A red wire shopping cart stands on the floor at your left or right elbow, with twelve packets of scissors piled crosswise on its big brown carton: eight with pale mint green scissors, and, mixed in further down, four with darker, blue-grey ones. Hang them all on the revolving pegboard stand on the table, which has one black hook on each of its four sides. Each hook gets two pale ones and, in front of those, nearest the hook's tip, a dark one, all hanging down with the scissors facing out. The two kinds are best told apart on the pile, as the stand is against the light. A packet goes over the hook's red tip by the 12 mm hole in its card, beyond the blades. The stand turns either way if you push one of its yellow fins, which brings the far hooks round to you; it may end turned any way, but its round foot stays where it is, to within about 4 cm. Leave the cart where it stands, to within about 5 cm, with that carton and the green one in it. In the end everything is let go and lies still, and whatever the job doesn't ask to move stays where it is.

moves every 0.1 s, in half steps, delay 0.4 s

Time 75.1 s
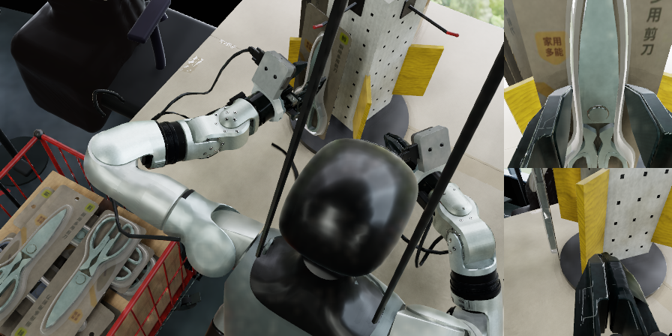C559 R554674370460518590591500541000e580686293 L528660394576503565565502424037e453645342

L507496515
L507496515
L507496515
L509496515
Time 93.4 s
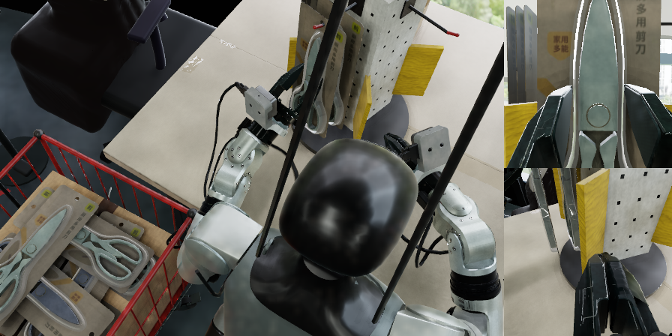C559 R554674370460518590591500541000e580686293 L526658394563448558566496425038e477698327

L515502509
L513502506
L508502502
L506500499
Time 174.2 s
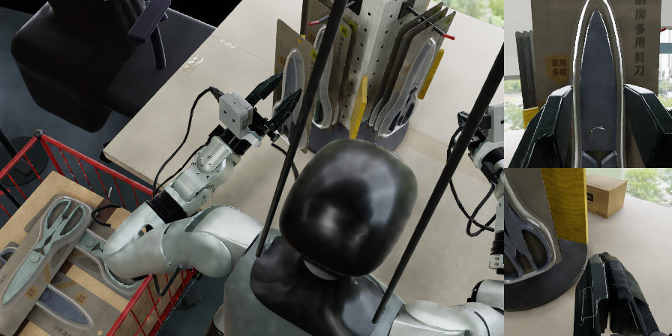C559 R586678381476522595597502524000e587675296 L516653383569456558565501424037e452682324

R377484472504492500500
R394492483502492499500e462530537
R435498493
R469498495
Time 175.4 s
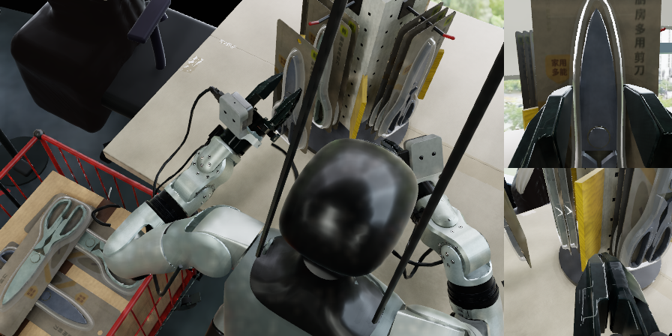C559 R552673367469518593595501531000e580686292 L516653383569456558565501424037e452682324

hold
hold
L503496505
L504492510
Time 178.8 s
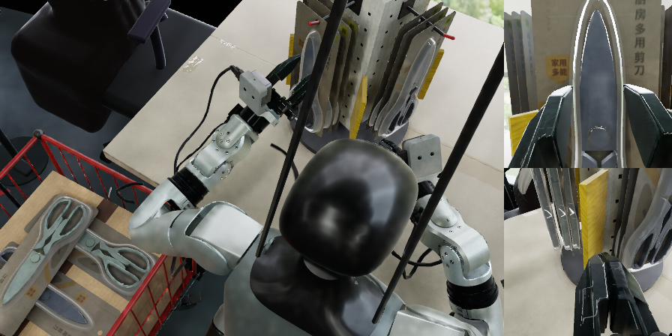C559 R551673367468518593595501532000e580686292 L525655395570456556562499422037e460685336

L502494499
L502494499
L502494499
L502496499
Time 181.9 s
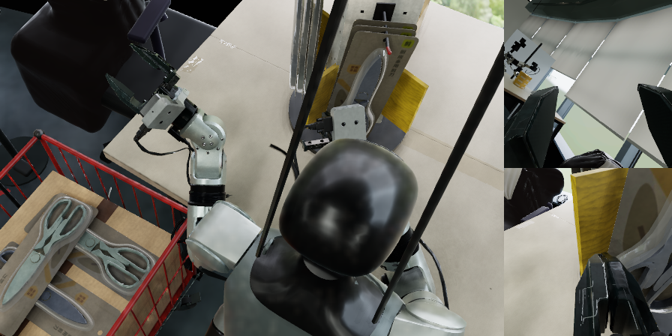C559 R531676377477520595597501523000e565687306 L442647388418452532557436552059e481696335

R687468583507474512500 L394562441487452433500
R659476584500480507500 L398580433488458430500
R630490571492484502500 L401590427490462429500
R553504559491492501500 L415602423492468430500e467454523
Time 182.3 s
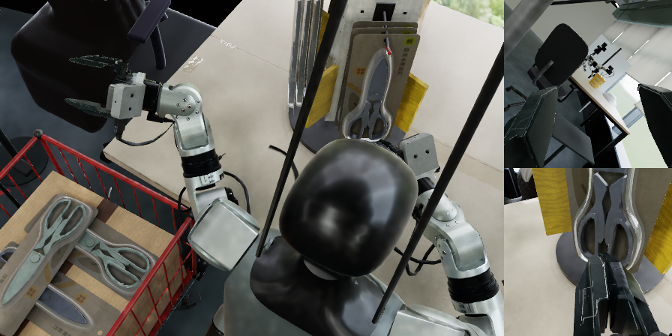C559 R559678373458518589590498543000e583681294 L421653379401487498508427567059e481689347

R501516556491500501500 L424606422496472432500e461452517
R467514546 L443616418497478434500
R462500545 L451614413497480438500
R471494522 L472620416500482439500
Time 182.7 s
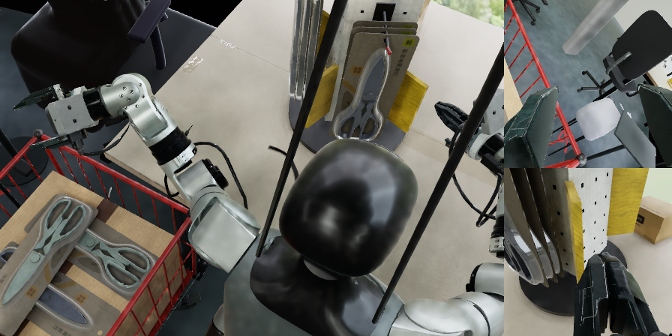C559 R580673388447516583584501554000e585669307 L403670364409530471458436565059e475681352

R476492503 L486622420504482437500
R475488482502502496500 L503612428504486441500
R471486471502504496500 L511598437505488447500
R448482457503506498500 L517574452503492458500e467488473
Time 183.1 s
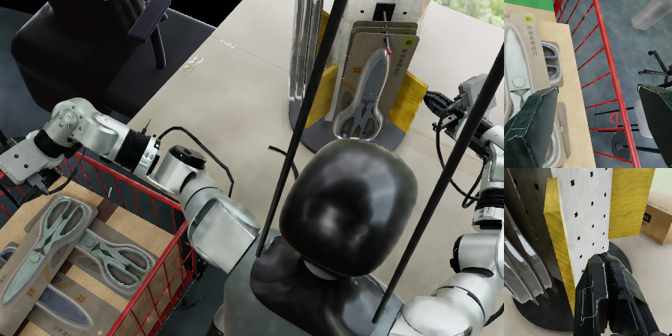C559 R573676395447518583584504554000e582667313 L395692347435564459426460554059e467676352

R427476449504508500500 L515552463502494468500e471490476
R406474450504510500500 L504518476495500484500
R396474456504510500500e469550484 L492494484492504498500
R390474473506514499500e451546509 L485478495493504504500
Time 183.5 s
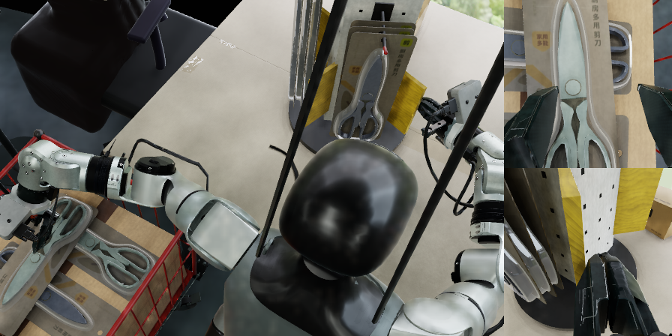C559 R569678391451520585587502549000e582673308 L399714335467585459411486543059e460674346

R393478486506516499500 L481474493491504508500
R397484504504518495500 L480474491491504508500
R400496517501520495500 L480472491492504510500
R404498535500516496500 L484478493493504507500
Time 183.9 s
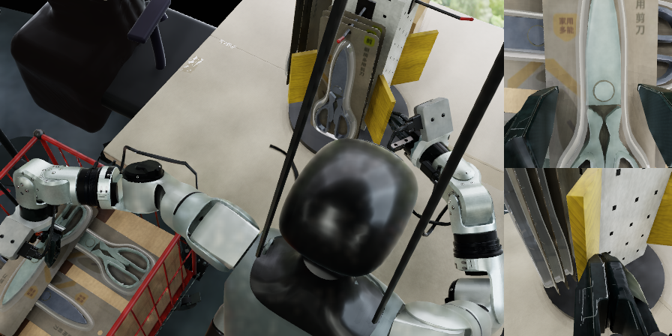C559 R552676383457519588590504543000e578681304 L402719333477589460409494541059e457674344

R414500548500512493500 L490484495494502506500
R436504553499510494500 L495492496
R451506551500508496500 L499496498
R479504478500506496500
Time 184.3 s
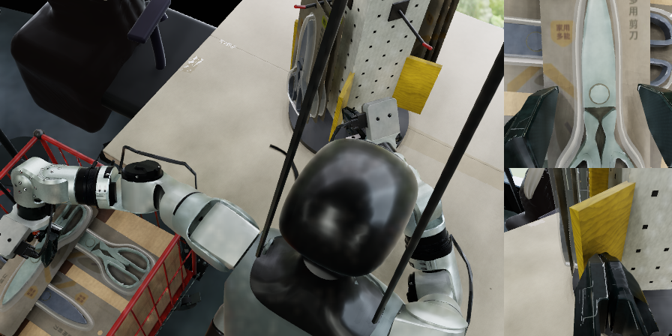C559 R533673385467517593594503534000e566685310 L400717333474587459410493543059e457673344

R499504407
R499494407
R490484450507494496500
R491490489504496495500
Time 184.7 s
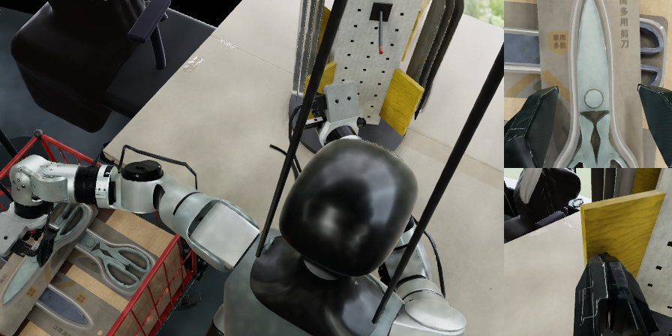C559 R524675392472519594596503528000e558684315 L399716332472586457410492543059e457673344

R495498496
R493498497
R493498497
R495498499
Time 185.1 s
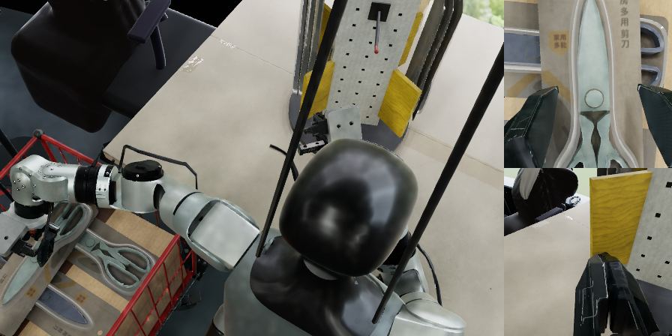C559 R526674381473518595596500527000e557688310 L399716332472586457410493543059e457673344

R495498499
hold
hold
hold
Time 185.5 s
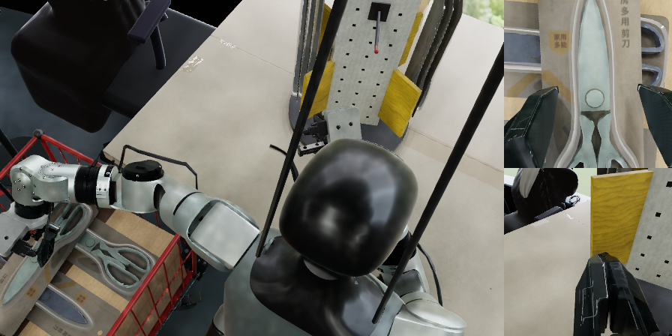C559 R525674381473519594596499528000e558688310 L399716332472586457410493543059e457673344

R549514454503486493500
R598528407508470486500
R648518419508468490500
R650482458509470504500
R664462524508480514500
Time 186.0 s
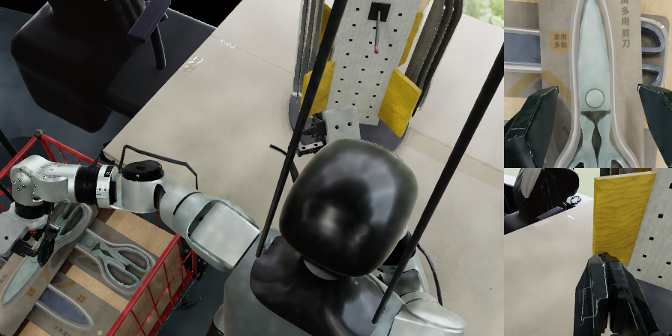C559 R530677377469520593595497532000e566688303 L399716332473586457410493543059e457673344

R685468561504488514500
R672470571500492512500
R669480561495496508500
R599492554493500504500
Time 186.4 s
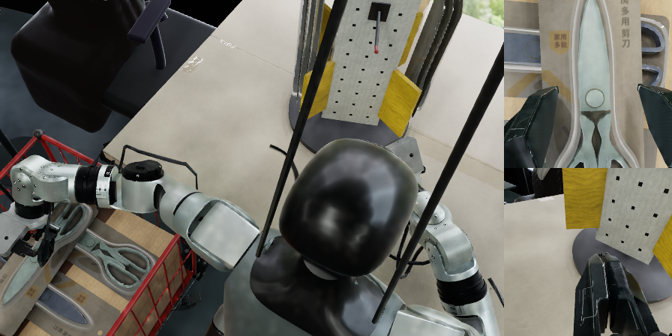C559 R552679369455520587588495547000e581684294 L399716332473586457410493543059e457673344

R539502556495504503500
R485510552
R476504550
R480500536501506497500
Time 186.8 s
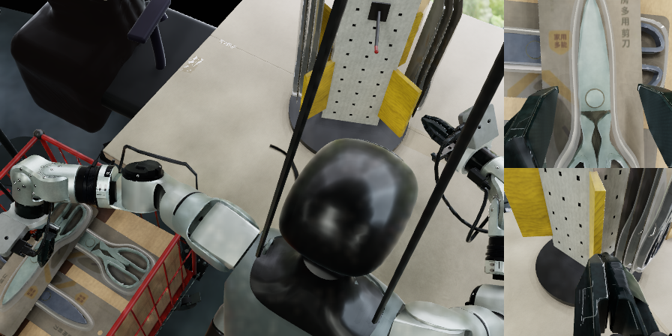C559 R575673383447517583584501554000e586674302 L399716332473586457410493543059e457673344

R483498527501506497500
R485496502501506497500
R482492485501506497500
R464488468503508498500
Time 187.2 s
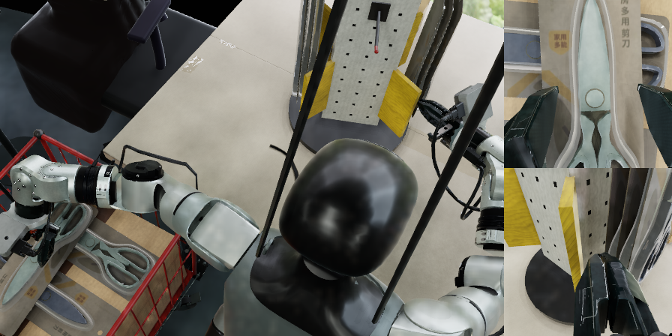C559 R570675390446518582584503554000e583672308 L399716332473586457410493543059e457673344

R450486460503510501500
R433482459504512500500
R423480463504514500500
R432480476504512500500
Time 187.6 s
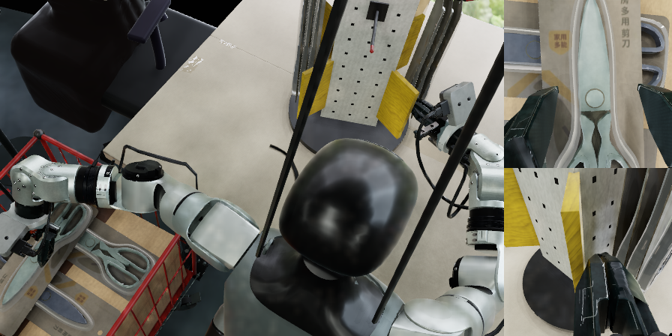C559 R566677389451520585587501550000e582675307 L399716332473586457410493543059e457673344

R448484485504510500500
R492492467502506499500
R524498443
R545494432
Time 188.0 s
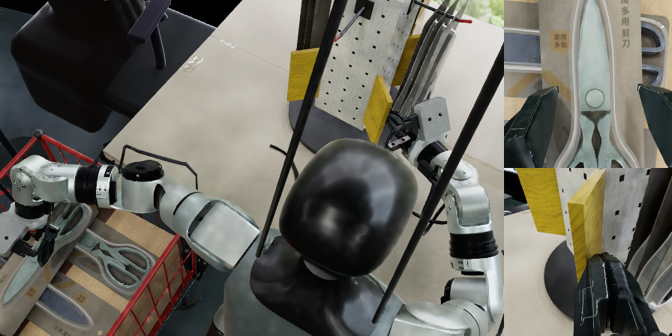C559 R551675383457518588590501543000e580682302 L399716332473586457410493543059e457673344

R546488437
R530488461
R518488484
R511492498e496504500
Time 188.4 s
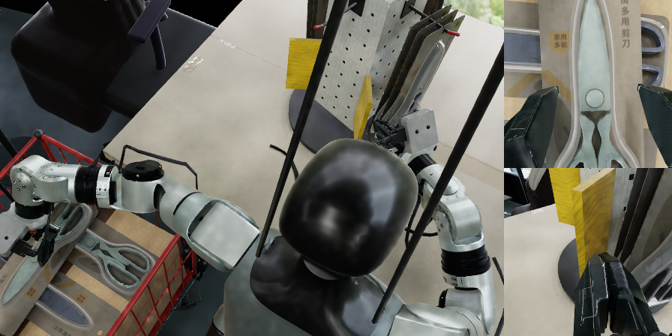C559 R553675375459519589591501542000e579684298 L399716332473586457410493543059e457673344

R512496500e496504500
R513496502
R517500501501506497500
R510500501
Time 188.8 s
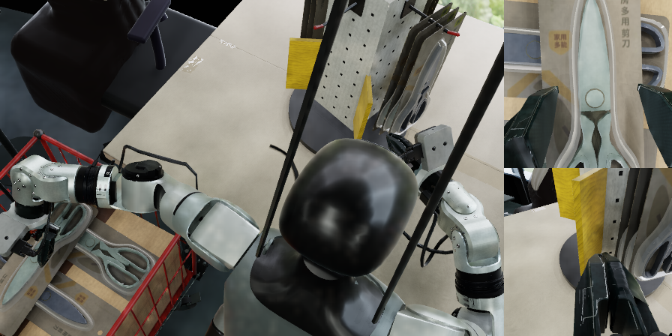C559 R555674370457518588590502543000e581684293 L399716332473586457410493543059e457673344

R507500500
R504498500
hold
hold
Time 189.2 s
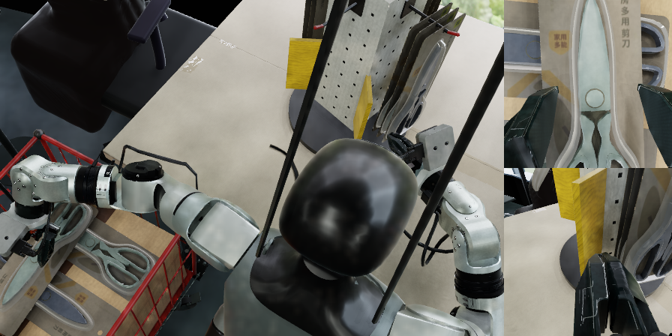C559 R556674370458518589591501542000e581685293 L399716332473586457410493543059e457673344

hold
hold
L498504497500498500500
L496508493502496499500
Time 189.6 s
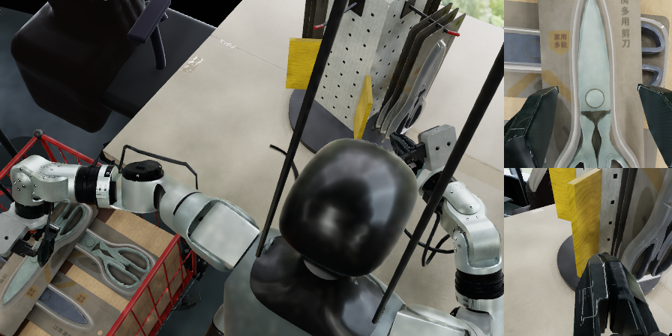C559 R556674370459518589591501542000e581685293 L399716332472586457410493543059e457673344

L496510493
L497512499504496500500
L497514502503494501500
L497510502
L499512503
L499512505
L499514503
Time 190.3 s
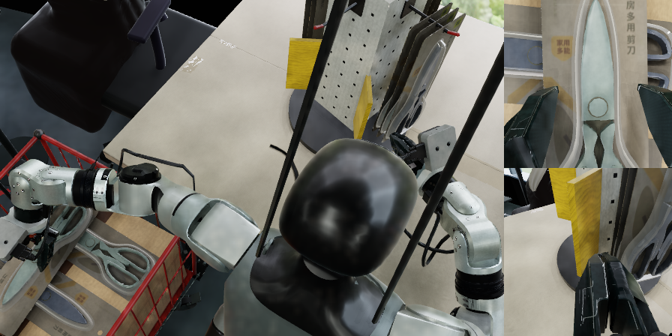C559 R556674370459518589591501542000e581685293 L399718330474585455409494541059e456673342

L499516503e498514485
L501516502e498514485
L502516503
L502514508
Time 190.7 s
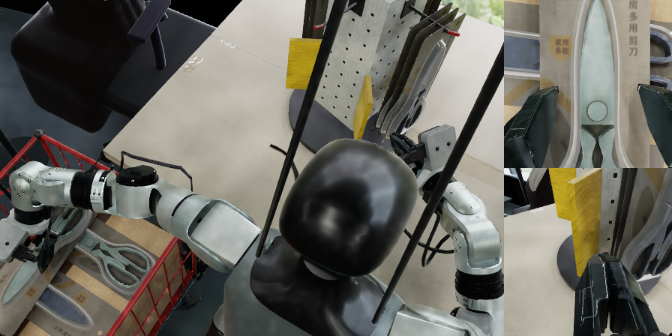C559 R556674370459518589591501542000e581685293 L399719330474585455409494540059e455674341

L501514502
L500500500500500500500
hold
hold
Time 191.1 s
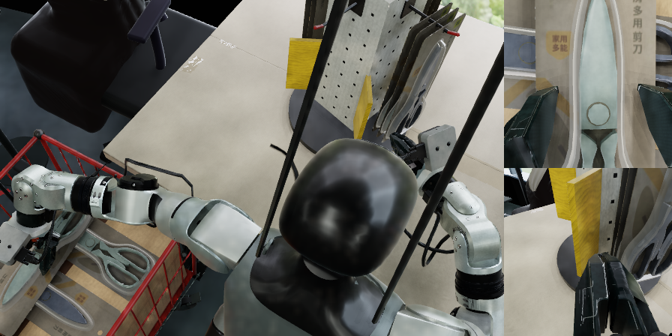C559 R556674370459518589591501542000e581685293 L399721330474585455408493540059e455675339

hold
L500504500502498499487
L500506500500498500487
L500506500500498500460
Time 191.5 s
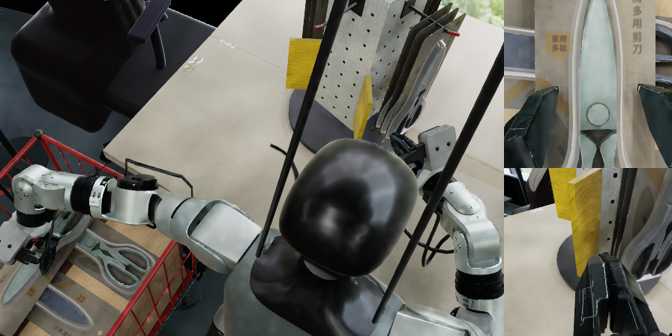C559 R556674370459518589591501542000e581685293 L399721330474585454409493540059e455675339

L499504503503500501460
L501504502502502499463
L499504503503502501463
L499504503503500501463
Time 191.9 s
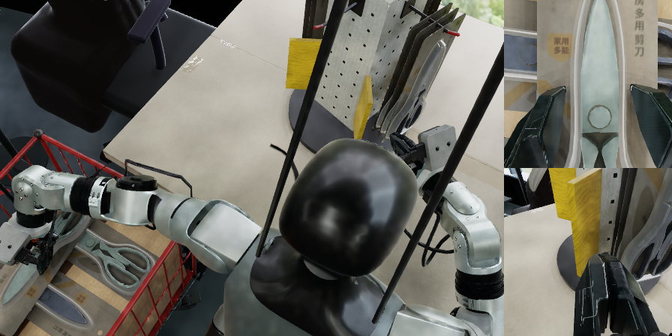C559 R556674370459518589591501542000e581685293 L398722330474585453408493539038e454675339

L499478503
L501452502
L500454500
L494462494
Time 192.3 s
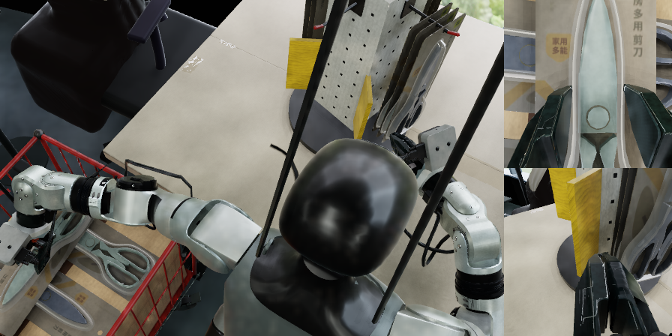C559 R556674370459518589591501542000e581685293 L398722330474585454408493539038e455675339

L494478494
L494484494
L494486494
L495488496
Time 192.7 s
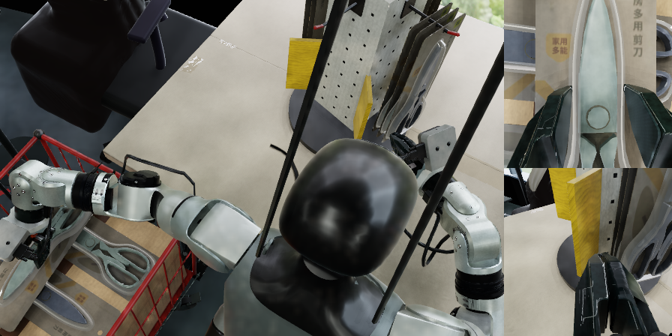C559 R556674370459518589591501542000e581685293 L399718331475586457408493540038e456675341

L498490497
L498494497
L499496498
hold
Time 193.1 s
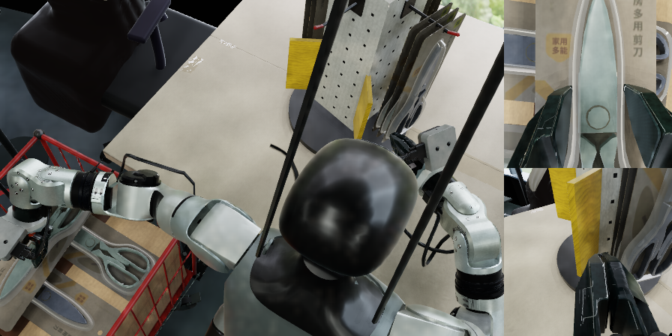C559 R556674370459518589591501542000e581685293 L399717331474586456408493539038e455674341

hold
L484478512500506512490
L470458523501512525490
L452422541501520544490
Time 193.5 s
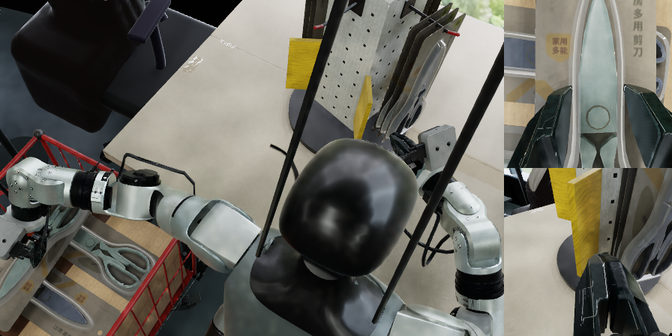C559 R556674370459518589591501542000e581685293 L399716331474585455408493539038e456674342

L446398549499524557490
L455376565498528567490
L464362576499532571490
L485356591500536573490
L504358603502538572490
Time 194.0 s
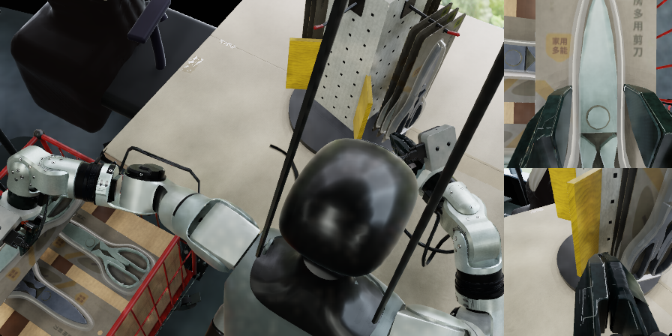C559 R556674370459518589591501542000e581685293 L392705337453579460416474547038e458674345

L531370617504542568490e556522527
L548374621506544567490e555524521
L568384620509544565490
L581388614509546565490
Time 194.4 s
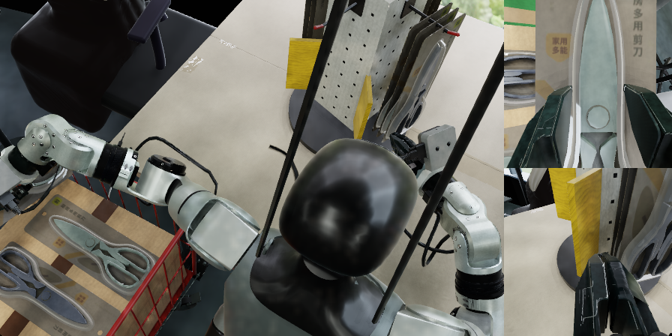C559 R556674370459518589591501542000e581685293 L388683350419552471443446561038e465677349

L599402613511550561490
L609408609513554560490
L623420601514558557490
L631426596516560556490
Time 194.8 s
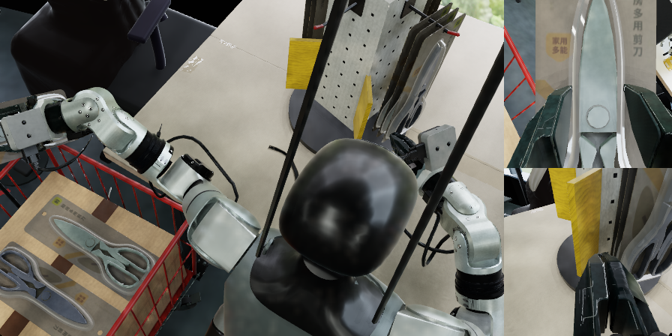C559 R556674370459518589591501542000e581685293 L397663371402518496485430569038e474682351

L644438586516564553490
L649444575517566551490
L657456561516570546490
L662460551516572546490
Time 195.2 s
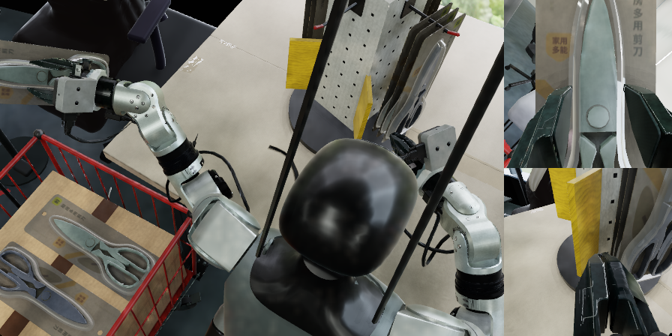C559 R556674370459518589591501542000e581685293 L417649389406482528532430564038e480688348

L667474536516574542490
L669482523516574542490
L667498506514576538490
L665506491513578537490
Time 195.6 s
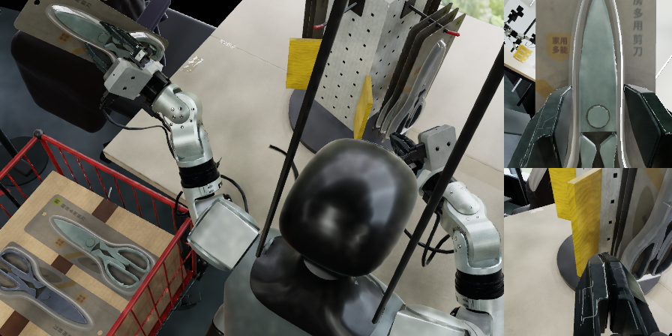C559 R556674370459518589591501542000e581685293 L444641402434454560574444538038e482694340

L660518470510580531490
L656524456509580530490
L645534442508580528490
L636538431507580526490
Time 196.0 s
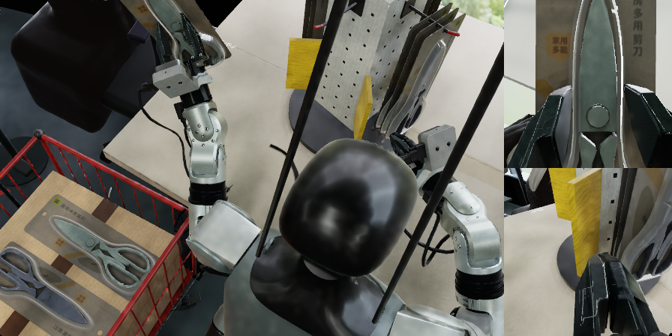C559 R556674370459518589591501542000e581685293 L479643405489439578595470491038e480698331

L613536428505572523490
L596530427503566520490
L567520440504550514490
L548514452504540510490
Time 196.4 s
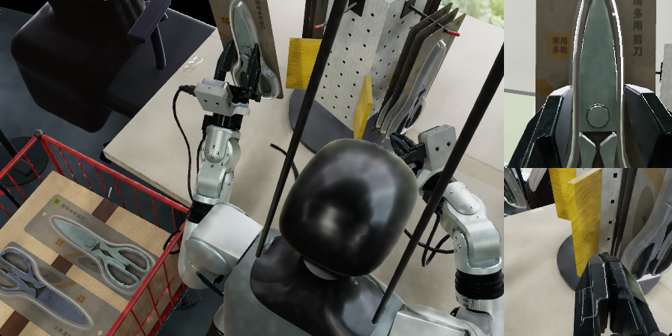C559 R556674370459518589591501542000e581685293 L503651397534441574586488450038e476699323

L521502473503522501490
L501492490502508496490
L489488502500498493490
L486486504503496493490
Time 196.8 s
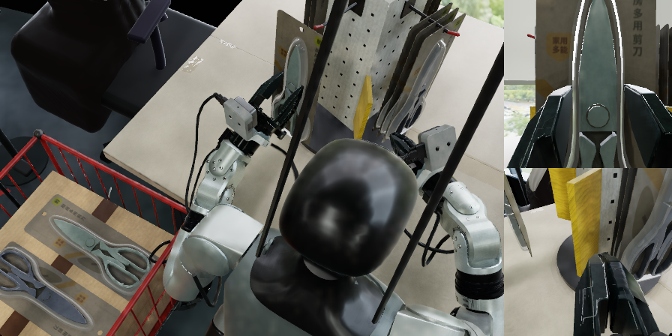C559 R556674370459518589591501542000e581685293 L520658385565449556564498423038e472698319

L486486504503496493490
L483484503503496493490
L486486504503496493490
L491488501501498495490
